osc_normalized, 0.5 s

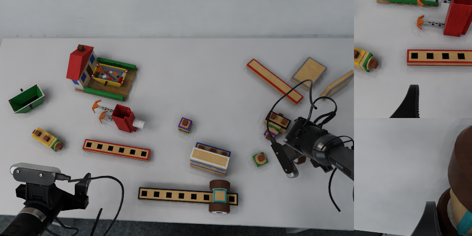R 283 -325 35, 19 -45 -87, 93 37 1, 51. L 171 273 173, 75 -12 -65, -17 -99 -2, 77. Camera 1 -6 849, 41 6 -91, 1 -100 -6

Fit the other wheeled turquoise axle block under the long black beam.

[-0.010, 0.362, 0.122, 0.332, -0.056, -0.002, 0.82, -0.024, -0.180, 0.100, 0.047, -0.046, -0.325, -0.55]
